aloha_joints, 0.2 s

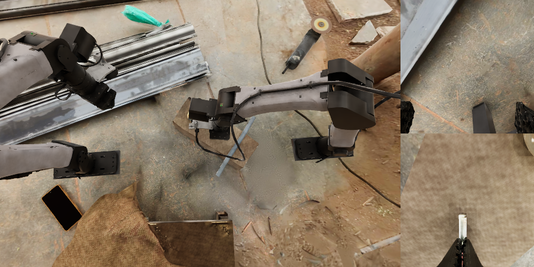R joints 76 122 81 -50 0 -6, 91 -42 121, -1 -2 -100, 99 -15 -1, 4. L joints -19 77 52 -64 1 14, 197 340 217, -1 -2 -100, -56 -83 2, 83. Camera -88 65 828, 24 -6 -97, -8 -100 4
[-0.334, 1.352, 0.908, -1.124, 0.016, 0.250, 0.89, 1.325, 2.126, 1.416, -0.872, -0.004, -0.104, 0.04]

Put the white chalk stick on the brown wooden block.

[-0.334, 1.352, 0.908, -1.124, 0.016, 0.250, 0.90, 1.328, 2.141, 1.409, -0.842, -0.001, -0.101, 0.00]
